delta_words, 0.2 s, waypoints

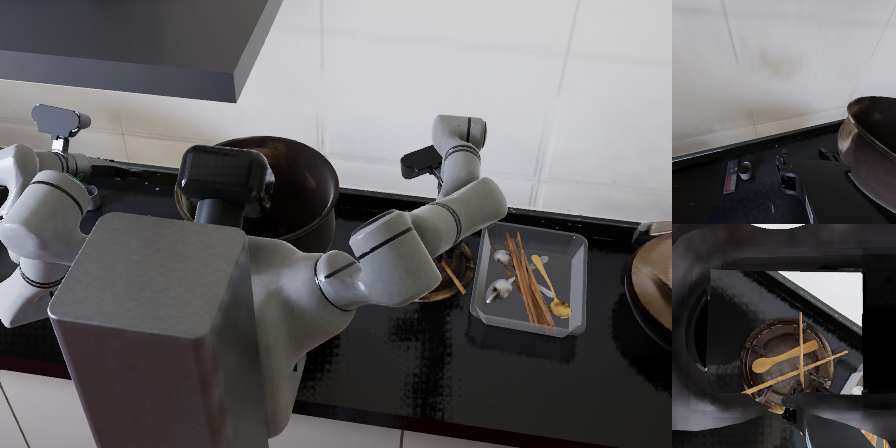R 216 1188 1179, 0 100 10, 91 -4 42, 17. L -412 1032 1258, 33 61 73, 91 0 -41, 66. Camera 1234, 0 68 73, 100 0 0

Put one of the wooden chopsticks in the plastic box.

R left 1 down 9 tipaway 0 close 6
